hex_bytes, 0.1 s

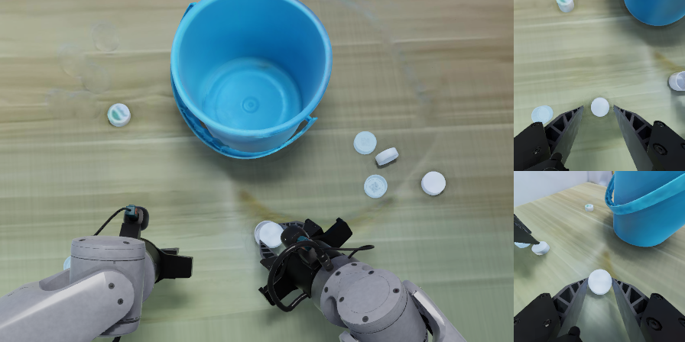R 23 1053 193, -47 71 53, 75 0 66, 33. L -150 1054 160, 1 96 27, 100 0 -5, 47. Camera 1097, 0 97 26, 100 0 0

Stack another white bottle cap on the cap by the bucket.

7FE7FE81F800800800A9C80480082F8008008006B4
